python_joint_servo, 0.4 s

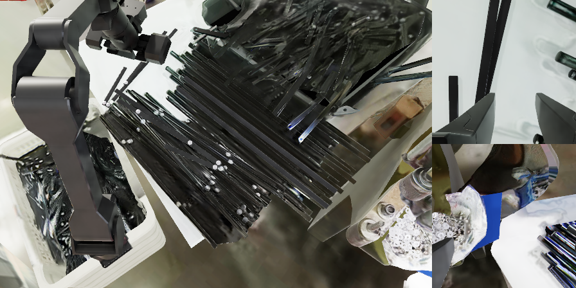R joints 1 70 74 -44 -1 0, 354 -226 276, 75 1 -66, 1 -100 -1, 86. L joints 51 114 90 -53 7 16, 286 552 77, 24 10 -97, 56 -83 5, 29. Camera 98 11 713, 27 34 -90, 79 -61 0
right.servo_j([0.013, 1.228, 1.288, -0.776, -0.009, 0.007])
right.gripper.move(0.086)
left.servo_j([0.897, 1.987, 1.579, -0.930, 0.123, 0.278])
left.gripper.move(0.029)

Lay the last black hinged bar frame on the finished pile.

left.servo_j([0.957, 2.034, 1.621, -0.902, 0.170, 0.474])
left.gripper.move(0.028)
